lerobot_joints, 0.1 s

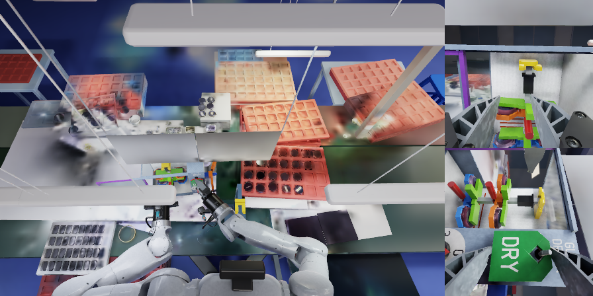R joints -60 -66 17 -105 -55 30 1, 427 162 257, 75 66 -1, 0 1 100, 67. L joints 119 -12 -67 -127 -45 -32 58, 408 313 266, 99 14 0, 14 -99 2, 37. Camera 30 56 1284, 49 0 -87, 1 -100 1
{"right_j1.pos": -60.2, "right_j2.pos": -66.3, "right_j3.pos": 16.6, "right_j4.pos": -104.7, "right_j5.pos": -55.2, "right_j6.pos": 30.4, "right_j7.pos": 1.0, "right_grip.pos": 81, "left_j1.pos": 119.0, "left_j2.pos": -11.6, "left_j3.pos": -67.1, "left_j4.pos": -127.3, "left_j5.pos": -44.9, "left_j6.pos": -31.8, "left_j7.pos": 57.6, "left_grip.pos": 45}

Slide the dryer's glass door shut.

{"right_j1.pos": -60.2, "right_j2.pos": -66.4, "right_j3.pos": 16.6, "right_j4.pos": -104.6, "right_j5.pos": -55.3, "right_j6.pos": 30.5, "right_j7.pos": 1.0, "right_grip.pos": 31, "left_j1.pos": 126.9, "left_j2.pos": 18.2, "left_j3.pos": -62.4, "left_j4.pos": -132.1, "left_j5.pos": -58.7, "left_j6.pos": -52.3, "left_j7.pos": 63.7, "left_grip.pos": 44}
